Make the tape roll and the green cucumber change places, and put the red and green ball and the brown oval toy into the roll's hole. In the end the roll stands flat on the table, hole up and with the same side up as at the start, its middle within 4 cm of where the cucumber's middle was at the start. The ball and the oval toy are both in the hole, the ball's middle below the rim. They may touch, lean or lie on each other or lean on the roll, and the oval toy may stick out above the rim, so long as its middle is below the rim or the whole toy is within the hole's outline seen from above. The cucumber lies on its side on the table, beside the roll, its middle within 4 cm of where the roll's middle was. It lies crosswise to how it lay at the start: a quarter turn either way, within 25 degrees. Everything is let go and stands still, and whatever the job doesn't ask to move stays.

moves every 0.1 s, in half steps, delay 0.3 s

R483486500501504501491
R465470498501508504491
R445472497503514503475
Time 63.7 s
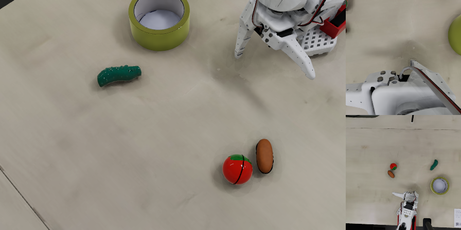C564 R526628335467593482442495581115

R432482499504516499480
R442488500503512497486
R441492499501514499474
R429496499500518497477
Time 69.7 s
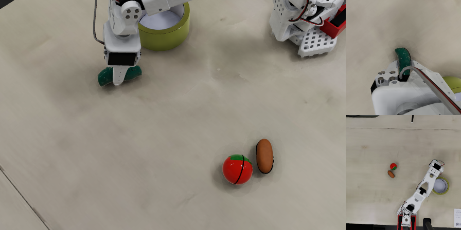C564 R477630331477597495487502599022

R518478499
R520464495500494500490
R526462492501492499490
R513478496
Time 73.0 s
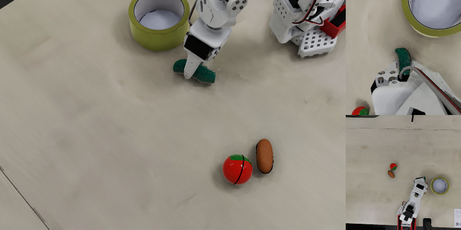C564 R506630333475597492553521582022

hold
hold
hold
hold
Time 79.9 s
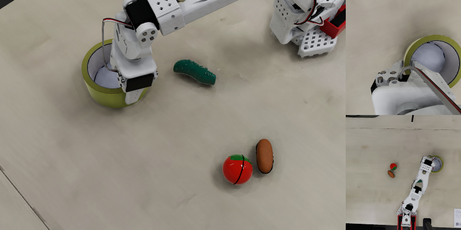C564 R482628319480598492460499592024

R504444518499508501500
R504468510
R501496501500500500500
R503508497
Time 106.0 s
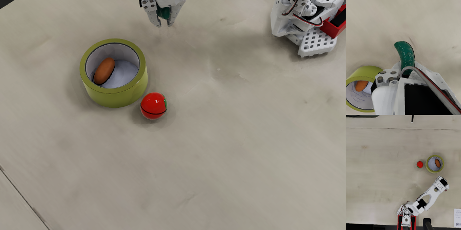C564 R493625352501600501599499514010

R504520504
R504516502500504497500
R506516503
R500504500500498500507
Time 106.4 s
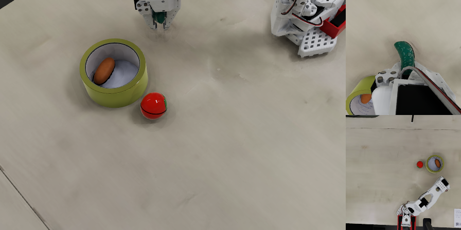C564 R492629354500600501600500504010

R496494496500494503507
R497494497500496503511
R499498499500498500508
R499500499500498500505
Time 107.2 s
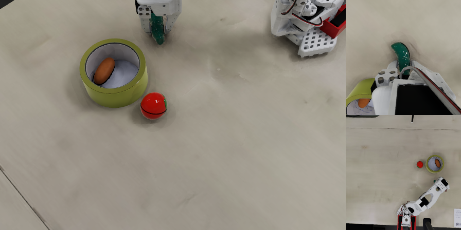C564 R492631354501600501600499504022

R501500499500500500513
R500500500500500500513
R500500500500500500509
hold
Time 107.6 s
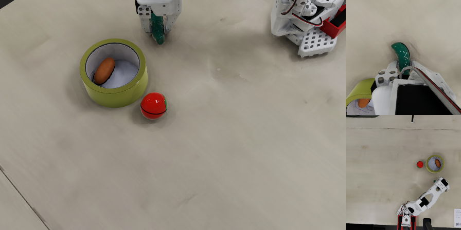C564 R492631354501600501600499504024

hold
hold
hold
hold
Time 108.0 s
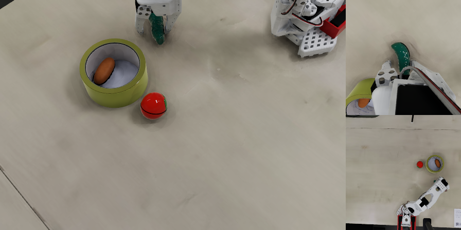C564 R492631354501600501600499504035

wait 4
R503480500
R501458499500500503500
R508440479500496506508
R512430455500490508508
R513450435500488508519
R510476429498490507515
R511488428498490504510
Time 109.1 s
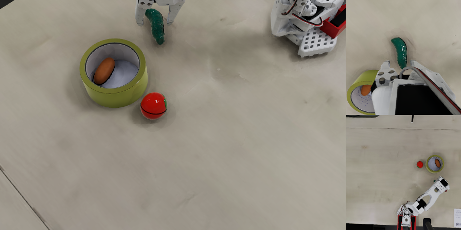C564 R494623351499600501600501507040

R507490455498492504500
R505498453499492501509
R501502443497494503508
R503506445497492503506
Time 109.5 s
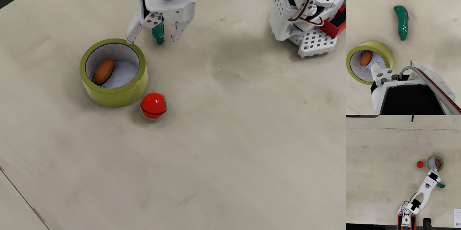C564 R496618338495600500599505514056

R504508458499494501500
R502504473
R499506479499498501500
R498510477499498501500
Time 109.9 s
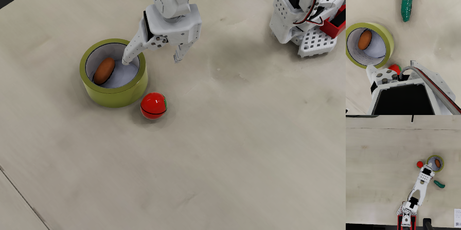C564 R497618327494600498598506520065

R498510477499496501500
R499508482
R499508482
R499506484499498501500
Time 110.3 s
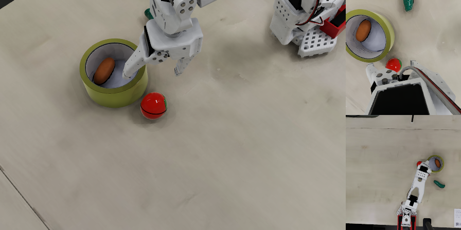C564 R497620324494600498597506522065

R500502494
R503500506501498499500
R503500506
hold
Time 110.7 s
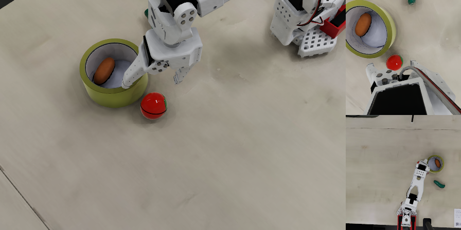C564 R496621322493600497597507523065

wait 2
R498514483499498501500
R495526463497496503500
R491536467497492503500
R486538477498492504500
R489530488500492503500
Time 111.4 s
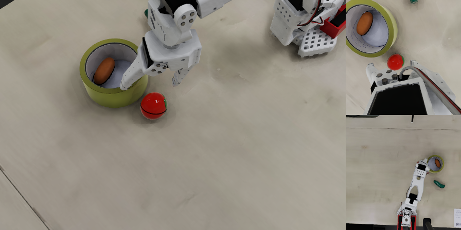C564 R496622320493600497597507524065

R493522493499492501500
R497510500500500500495
R503502506502506496495
R503500506502504496463
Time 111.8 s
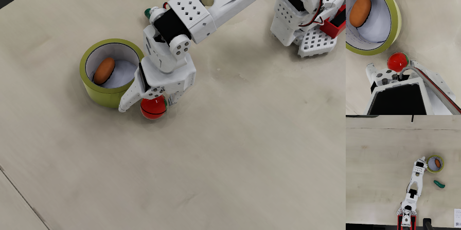C564 R494629317492600496596508527065

R500500503500502500465
R499500501500502500477
R500500500500502500488
R499498499499502501488
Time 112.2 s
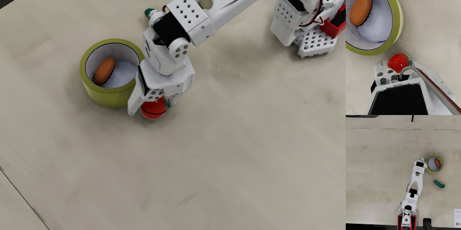C564 R494630317492600496596509528045

R500500500500502500488
R499482499499502501490
R496464498
R496456498
R494452497497502506490
R497476500
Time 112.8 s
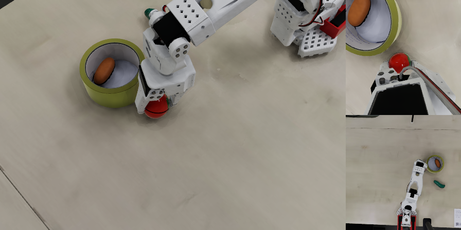C564 R495629317494600497596507528039

R499498499499502501490
hold
hold
hold
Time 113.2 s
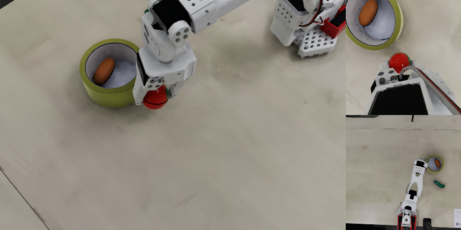C564 R494623317493600496596508528039

hold
hold
R489474508496502507490
R480446517494500514490
R460446530491502522490
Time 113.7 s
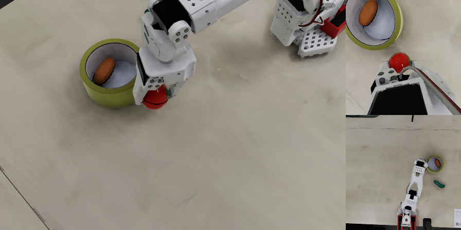C564 R494623317493600496596508528039

R448462539492502524490
R448472539495502524490
R447486540498502524490
R441500543500502523490
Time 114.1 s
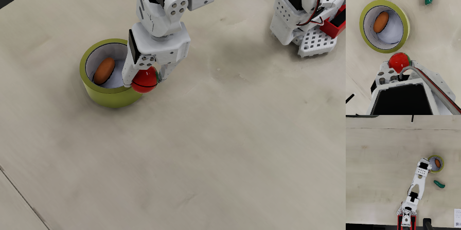C564 R490616321485599493595517526039

R445506544501502521490
R471528528503502509490
R493542510501500499490
R504548504502500493490
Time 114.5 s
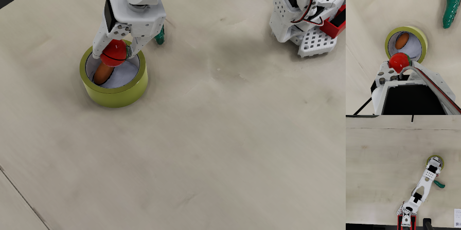C564 R477613330466594491591535524039

R503538506
R501522504
R501518504502498496490
R501518504
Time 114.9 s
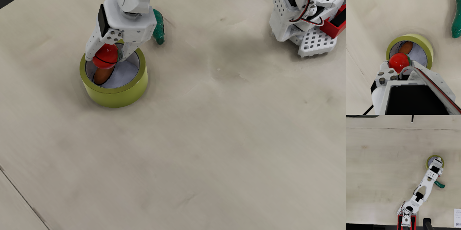C564 R476619331465593492590536523039

R501520504502500496490
R503518506
R501514504
R499498499500500503514
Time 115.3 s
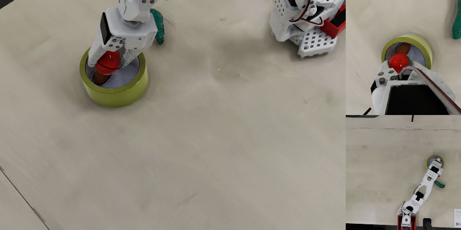C564 R476623331467594492591534523039

R500492494499500501507
R499492496
hold
hold
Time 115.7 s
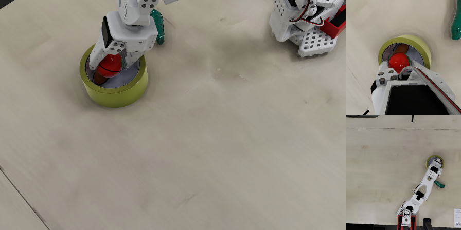C564 R477624331468594492592533523044

hold
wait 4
R508488503
R520478503502500496500
R530456494503492497500
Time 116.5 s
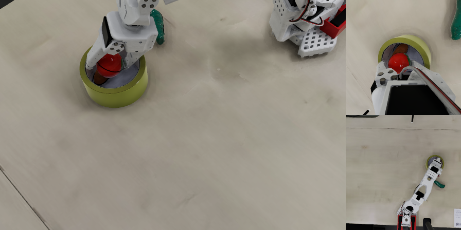C564 R477624331468594492592533523046

R537446484504482499500
R550436471501476501500
R561436469501476499500
R552438467497484503500
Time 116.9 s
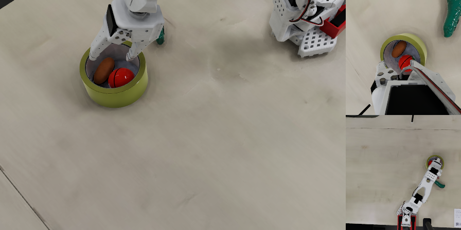C564 R480617331468594492591533526046

R539444471493492504500
R517472486
R501496499499498501500
R499508501
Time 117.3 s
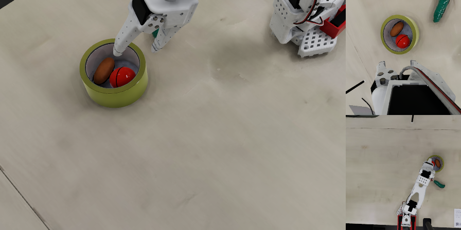C564 R492604324470594487586533538046

R499504501
hold
hold
hold
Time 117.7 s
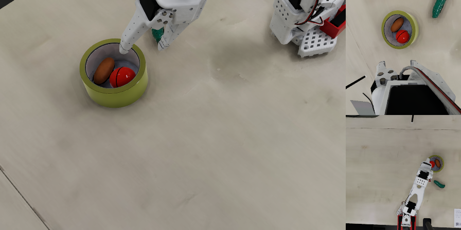C564 R492603324469594486586534538046

hold
hold
hold
hold
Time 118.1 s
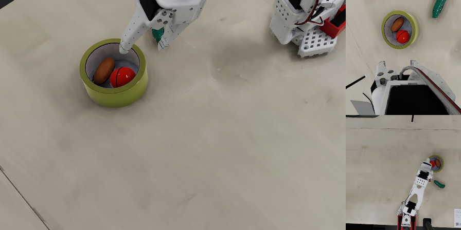C564 R492603324469594486586534538046

hold
hold
hold
hold
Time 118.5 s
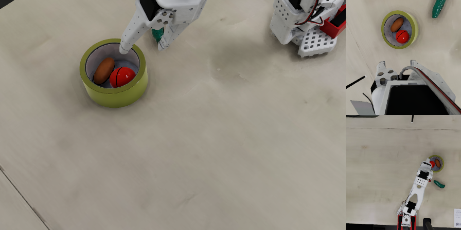C564 R492603324469594486586534538046

hold
hold
hold
hold
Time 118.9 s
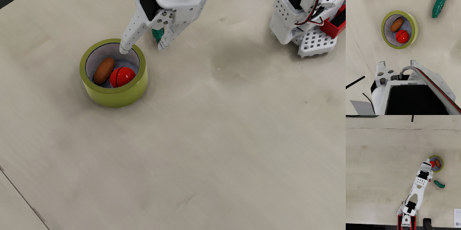C564 R492603324469594486586534538046

done
